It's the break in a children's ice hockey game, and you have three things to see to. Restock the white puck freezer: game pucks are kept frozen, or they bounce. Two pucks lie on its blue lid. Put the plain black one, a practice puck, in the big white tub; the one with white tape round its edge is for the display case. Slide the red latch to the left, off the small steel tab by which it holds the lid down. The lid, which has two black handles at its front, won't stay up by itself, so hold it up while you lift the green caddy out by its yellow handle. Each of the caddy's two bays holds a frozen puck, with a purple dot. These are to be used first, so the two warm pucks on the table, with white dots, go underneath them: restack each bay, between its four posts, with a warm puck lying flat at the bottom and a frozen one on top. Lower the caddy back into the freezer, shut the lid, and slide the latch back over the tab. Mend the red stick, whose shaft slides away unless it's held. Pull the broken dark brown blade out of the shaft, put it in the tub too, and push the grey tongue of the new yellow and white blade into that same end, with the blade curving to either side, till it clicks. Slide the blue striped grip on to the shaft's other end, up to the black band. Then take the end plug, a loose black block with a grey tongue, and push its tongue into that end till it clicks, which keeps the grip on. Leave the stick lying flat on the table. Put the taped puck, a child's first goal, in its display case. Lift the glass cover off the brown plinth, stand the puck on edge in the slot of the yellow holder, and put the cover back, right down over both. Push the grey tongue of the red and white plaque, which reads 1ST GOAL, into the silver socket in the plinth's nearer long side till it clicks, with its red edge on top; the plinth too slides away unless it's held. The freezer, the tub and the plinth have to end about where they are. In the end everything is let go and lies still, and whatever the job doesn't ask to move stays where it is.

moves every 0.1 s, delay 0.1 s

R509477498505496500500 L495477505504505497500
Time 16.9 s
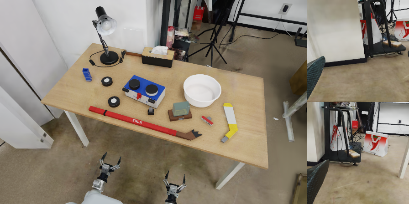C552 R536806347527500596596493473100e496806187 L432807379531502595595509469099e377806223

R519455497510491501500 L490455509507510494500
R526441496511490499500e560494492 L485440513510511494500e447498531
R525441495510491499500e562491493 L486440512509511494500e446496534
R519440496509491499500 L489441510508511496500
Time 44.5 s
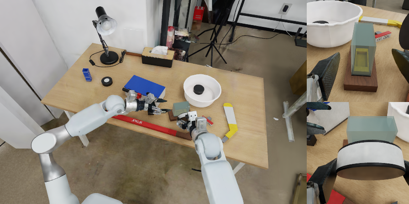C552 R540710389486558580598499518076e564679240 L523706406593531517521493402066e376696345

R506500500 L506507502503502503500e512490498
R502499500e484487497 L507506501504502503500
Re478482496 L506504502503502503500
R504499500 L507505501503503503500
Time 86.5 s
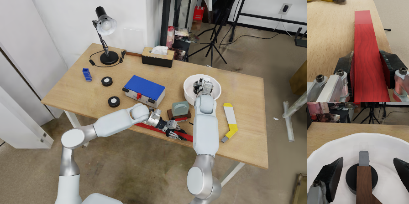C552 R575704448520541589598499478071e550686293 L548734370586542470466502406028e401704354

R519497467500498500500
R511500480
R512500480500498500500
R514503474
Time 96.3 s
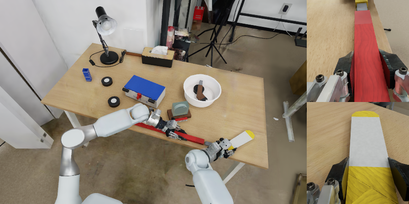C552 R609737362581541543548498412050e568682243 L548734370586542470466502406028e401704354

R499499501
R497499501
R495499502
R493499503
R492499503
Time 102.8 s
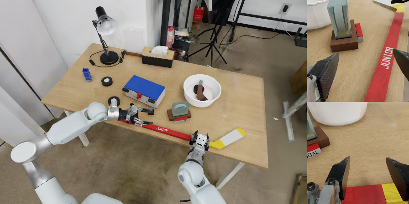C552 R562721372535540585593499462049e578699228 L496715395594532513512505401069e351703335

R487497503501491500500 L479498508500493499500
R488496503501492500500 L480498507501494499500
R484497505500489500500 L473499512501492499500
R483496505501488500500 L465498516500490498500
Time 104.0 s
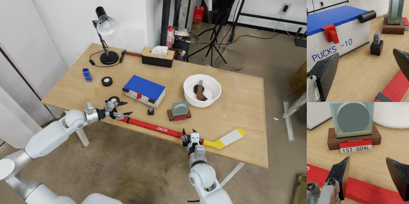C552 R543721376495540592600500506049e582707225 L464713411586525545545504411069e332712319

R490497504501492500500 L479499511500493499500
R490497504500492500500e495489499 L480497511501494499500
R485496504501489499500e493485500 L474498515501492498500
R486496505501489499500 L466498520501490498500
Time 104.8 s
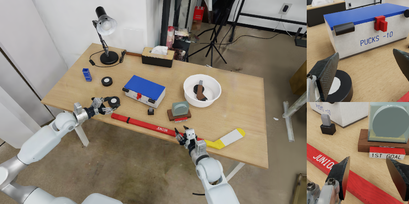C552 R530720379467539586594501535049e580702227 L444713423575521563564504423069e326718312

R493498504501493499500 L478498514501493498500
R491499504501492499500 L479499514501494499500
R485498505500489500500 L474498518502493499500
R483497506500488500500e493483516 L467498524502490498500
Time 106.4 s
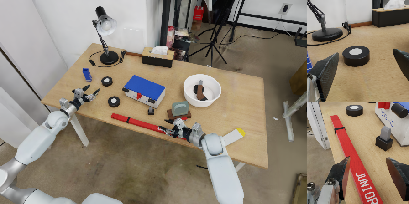C552 R507719383425538554558500581049e573689254 L404713453544510589590503456069e324724310

R488498506501492499500 L479501518501494499500
R486499506501492500500 L480501517501494499500
R480499506501489500500 L475501521502492499500
R475500507500487499500 L469502525502491499500
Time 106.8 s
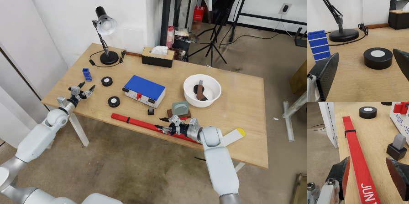C552 R501719385419538544548500588049e570688262 L396713460536507593593503464069e325722311

R484499506501492499500 L480502517501494500500
R481501509501494500500 L479501517501494500500e505490505
R472504509501492500500 L475501521501493499500
R465506510501491500500 L469500524502491499500
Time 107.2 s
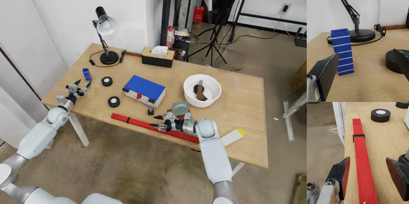C552 R492720388414538535537499593049e566687272 L387714467527506596596502472069e326720314

R476503507501494500500 L478499517501493499500
R481504507 L491502508
R482504507 L498499502
R481505505
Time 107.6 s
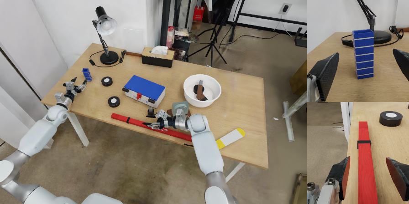C552 R484722391413538531533499594049e563688280 L382714472522504598598501478069e328718315

R484504503e499504508
R487503503e499504507
R489503502
R491502502
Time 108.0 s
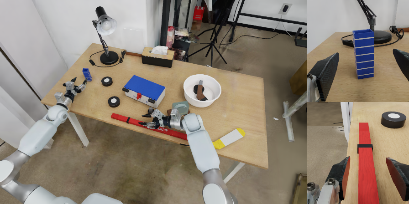C552 R480724392413538531533499595049e562688282 L382714472522504598598502478069e328718315

R490502502
R490502502
R491502502
R493501501
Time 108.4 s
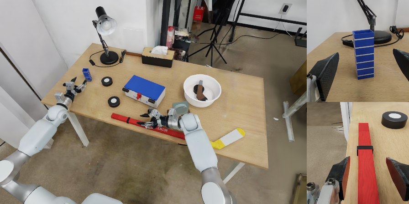C552 R477725393413538530533499595049e561688284 L382714472522504598598502478069e328718316

R495500501
R497499500
R498499500
R498499500
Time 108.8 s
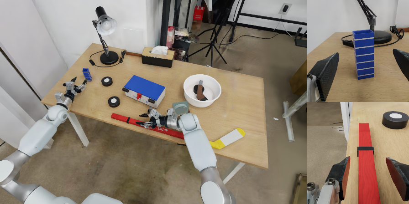C552 R476725393412538530532499595049e561688284 L382714472522504598598502478069e328718316

R498499500
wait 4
L503504515500495500500
L506508529500490500500
L510509525500493501500
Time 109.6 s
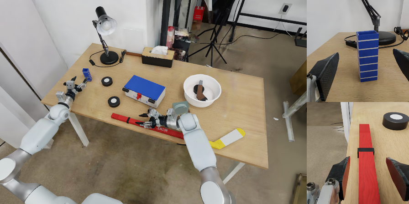C552 R476725393412538530532499595049e560688285 L383715477515504599599501485069e332715320

R490508503 L504508521500494501500
R482514506 L499506521500494500500
R479517505 L504505519500495500500
R484513504 L501504516500495500500
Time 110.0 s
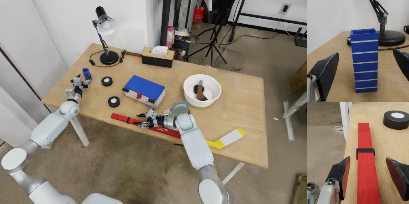C552 R470729395413538531532498595049e559689287 L385717485507504600600502493069e339711328

R492507502 L500503509
R495507501 L500501507
R495508502 L498500507
R494509501 L500501507
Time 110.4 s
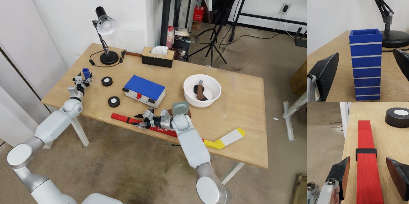C552 R468732397413538531532498595049e558689289 L385718489504505600600502496069e343710331

R495508500 L501500506
R496507501 L501500506
R496507501 L501500506
R496507501 L500500505
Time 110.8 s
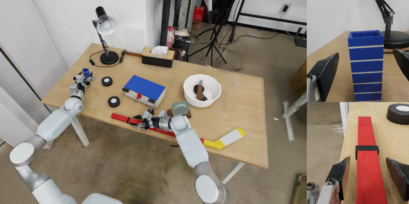C552 R466735397412538530532498595049e557690290 L385718491504504600600502496069e345710333

R497505500 L500501504
R498503500499500500460 L501500503500501500460
R499501500499500500460 L501500501500501500460
R500501500500500500462 L500500500500500499460
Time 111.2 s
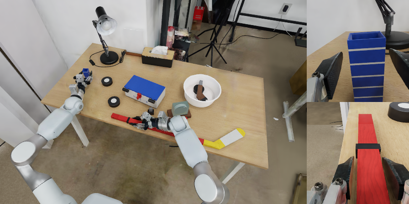C552 R465736397412538530532499595028e557690291 L385718492505504600600502495040e346710334

R501500500500500500474 L500501500500500499460
R500500500500500500473 L501501500500500500466
R500500500500500500473 L500501500500500500466
L500501500500500500466
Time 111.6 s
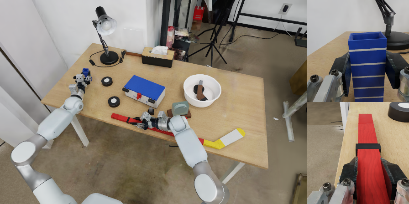C552 R465736397412538530532499595028e557690291 L385718492505504600600501495035e345709333

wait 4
L504489491499502503490
L508478481498503506490
L508471479499503506490
L511481477499506510490
L512495474497508514490
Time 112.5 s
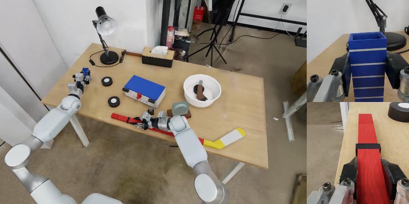C552 R465736397412538530532499595028e557690291 L389711485510508599599513489035e342707328

R500497500505500499490 L512502472496509515490
R499493500510500498490 L516500472496509515490
R499491499512500498490 L514501473496509516490
R499490499512500498490 L514501473496509516490
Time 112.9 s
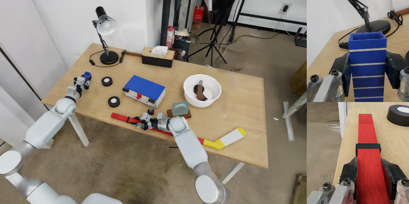C552 R464735398413536534532487594028e558690289 L394713474519518596591534476035e337705321

R500490499512500498490 L513502473496509515490
R500490499512500498490 L514501473496509515490
R501490499512500498490 L513501473496509516490
R501490499512500498490 L513501473497509516490
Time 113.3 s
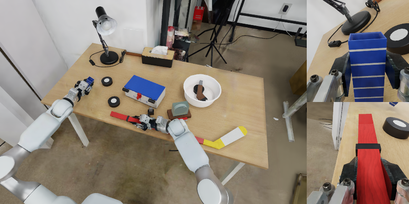C552 R465731398415532541531468590028e559688285 L400716462526531591574554461035e335701314

R501490499512501498490 L513502474497509516490
R500490499512501498490 L515502473496509516490e507475484
R500493498512500498490 L514501473496509516490e511470483
R500496498512500497490 L513499474497509516490
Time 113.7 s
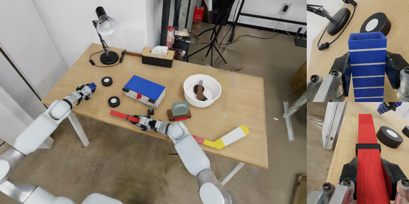C552 R465729398416528547530452583028e560686282 L406718451529543585554566448035e337694309

R501498499511501496490 L511502474496508516490
R501498499511501496490 L512503474496508516490
R501497499512501496490e505501494 L513501474496509516490e520468483
R501498499512500496490e506502495 L513502474496509516490e523466482
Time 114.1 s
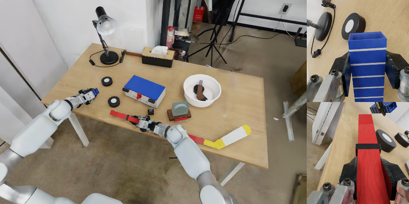C552 R465730399418526552528439574028e561686280 L410721442529554579534572439035e341685304

R499496498507500499490 L511501474497508517490
R499498499 L511503474496508517490
R501498500 L512503473496509516490
R501498501 L512501474497509516490
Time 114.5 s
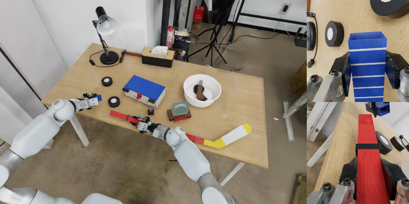C552 R465729398418523553527435571028e562686280 L415723431524565572508573432035e350674298

R501497501 L512503474496509516490e524478486
R501497501 L513503474496509517490e526478487
R501498500 L511502476497508516490
L511503478497507513490
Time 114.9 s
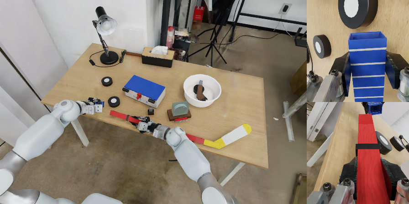C552 R465729398418523553528435571028e562686279 L420725421517574566483568429035e359667294

L510502482498505510490
Re504504501 L510502489499503506490
Re504505501 L511502493500502503490
L510503494
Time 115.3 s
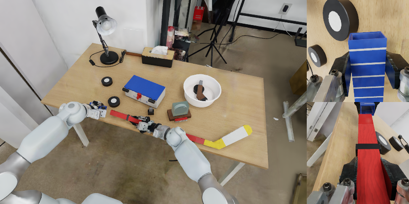C552 R465728398419523553528435570028e562687279 L424726416513576564472564428035e363664292

L508504495
L507503496499500501490
L507503497
L507502497
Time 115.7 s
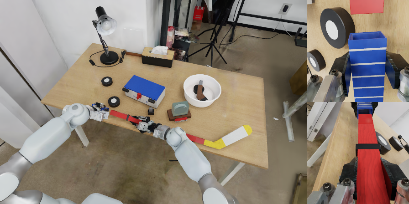C552 R465728398419523553528435570028e563687279 L426728414512577563471563428035e365663292

L506502497500501501490
L505501497
L502500499
hold
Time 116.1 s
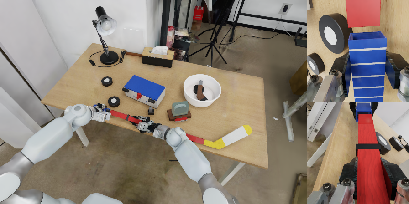C552 R465728398418523553528435570028e563687279 L428729414512577563471563428035e366663293

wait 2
L504499499
L507498498
L507498498
L506499499
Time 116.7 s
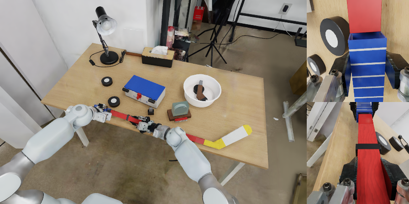C552 R465728398418523553528435570028e563687279 L430728413512577563470563428035e367662293

L506500498
L508500498
L506500498
L503500499
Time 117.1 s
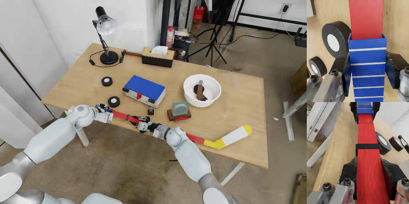C552 R465728398418523553528435570028e563687279 L432728412511577563470563428035e368662293

hold
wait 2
L515501495501500499490
L529501490
L526502491
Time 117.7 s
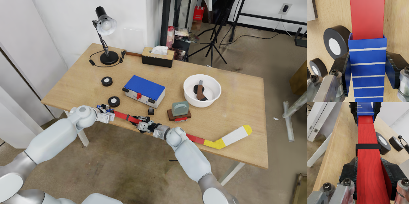C552 R465728398418523553528435570028e563687279 L438729411512576563471564429035e370661293

L523502492
L524502492
L526502491e522492496
L514502496e517493494
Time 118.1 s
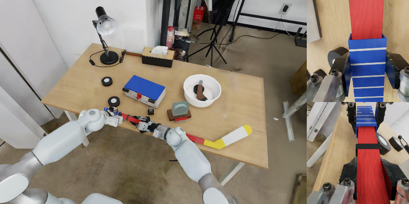C552 R465728398418523553528435570028e563687279 L448729407513577563471564429035e376659293

L508501497
L509499497
L512499496
L510500497
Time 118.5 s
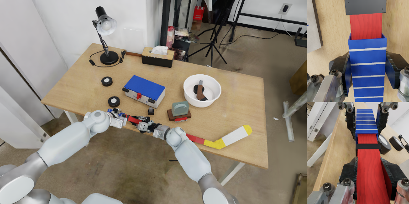C552 R465729398419523553528435571028e563687279 L452730406512577563470563429035e380658292

L508500498
L508500498
L508500498e510497496
L507499498e510497496
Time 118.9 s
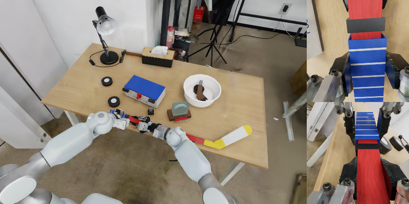C552 R465729398419523553527435571028e563687279 L455730405512577563471563429035e383657292

L504498499
L503498499
L503498499
L503498499
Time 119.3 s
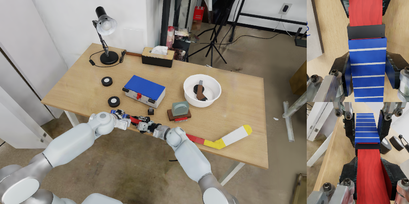C552 R465729398419523553528435571028e563687279 L455730405511577563471564428035e385656292

L503498499
L502499499
L502499499
L502499499
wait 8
L502500499500501500521
L501500499500501500521
L501499500500500500518
L495500503500499500506
L496501502
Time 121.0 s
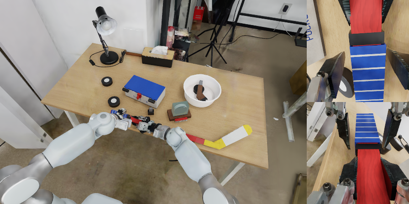C552 R465729398419523553528435570028e563687279 L457730404513576563470564429054e385656292

L497501501
L498501501
L497489492
L495476484
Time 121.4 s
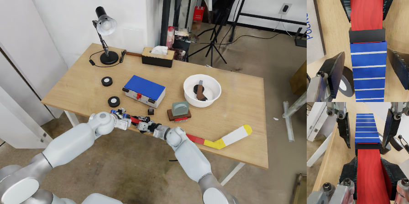C552 R465729398419523553528435570028e563687279 L456729403512577562470563428054e384656290

L496466480
L499475487
L506482494497501493500
L511485497492502487500
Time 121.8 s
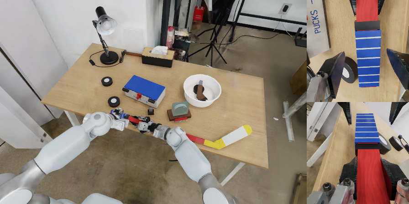C552 R465729398419523553528435570028e563688279 L456720397515578561472563427054e381656286

R503501495493499502490 L514487504490502483500
R507501491487498504490 L515493508490502483500
R513500491486498505490 L515498510489503483491
R515500492486498505490 L516498509489503483491
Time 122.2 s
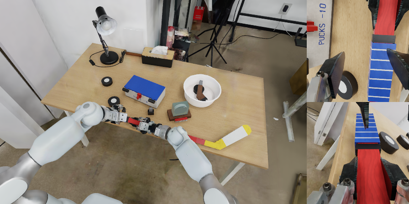C552 R466729394416526547528447580028e564688279 L461716399536580548483556419053e374660294

R514501492485498505490 L515498510490502483493
R515500492485499505490 L516497509490502483500
R515500492485499505490 L515497510489503483500
R514500491485498504490 L515498510489503484500
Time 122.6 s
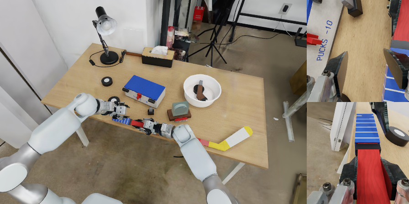C552 R471729389412530537528468591028e566691278 L468716402556575535493546412046e368666305

R514501491485498504490 L514498511490502484500
R515500492485498504490 L515497509490502483500
R515499492485498504490 L515497509489502483500
R514499492485499503490e504507502 L515498510489502483500
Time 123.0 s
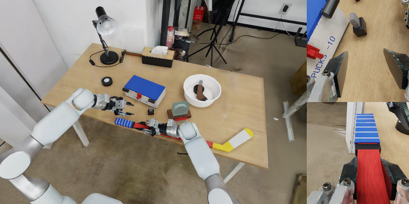C552 R475729384409532527525491596028e567692279 L474714405574564522499533406046e365673315

R509499496491500502490 L515498510490503483500
R505498499 L513499510490503483500
R502500500 L513499510489502484500
R502500500 L514499510489502484500
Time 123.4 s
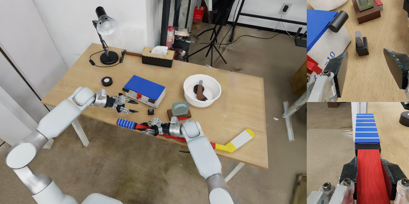C552 R477729383408532524525498597028e568694279 L480713408588547510502518402046e363681325

L515501510490502483500
L513506510489502483500
L508515507493501490500
L503518504497501496500
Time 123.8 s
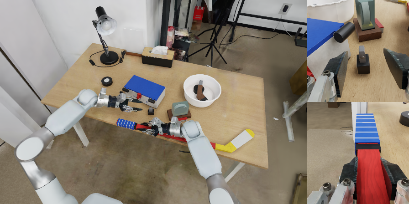C552 R477729383408532524525499597028e568694279 L485716412596529503502505400046e362690333

L502514501e496512507
L502513500499501498500e496511506
L502511500
L502510500499500498500
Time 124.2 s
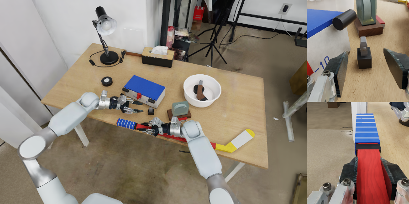C552 R477729383408532524525499597028e568694279 L485720412596527502500504400046e362694336

L501508500
L500508500
L501508500499500499500
L501508501
